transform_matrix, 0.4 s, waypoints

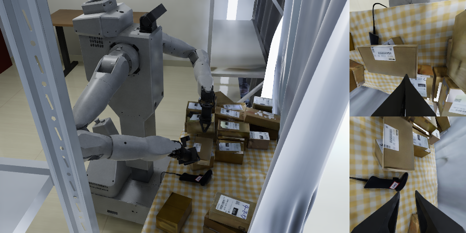R 410 -224 186, 41 57 -71, 85 4 52, 32. L 403 25 192, 1 -23 -97, -2 97 -23, 0. Base. Camera 621 -1333 1225, -23 79 -56, 96 28 0
right matrix: -0.325 0.852 0.411 0.410 0.821 0.039 0.570 -0.224 0.469 0.522 -0.712 0.186; gripper: 0.032
left matrix: -1.000 -0.024 0.006 0.403 -0.024 0.973 -0.231 0.025 -0.001 -0.232 -0.973 0.192; gripper: 0.000
base: 0.000 0.000 0.000

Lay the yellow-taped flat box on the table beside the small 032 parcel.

right matrix: -0.335 0.861 0.382 0.415 0.805 0.050 0.591 -0.179 0.490 0.506 -0.710 0.189
left matrix: -0.998 -0.054 0.014 0.406 -0.056 0.976 -0.211 0.068 -0.003 -0.211 -0.977 0.190
base: 0.000 0.000 0.001
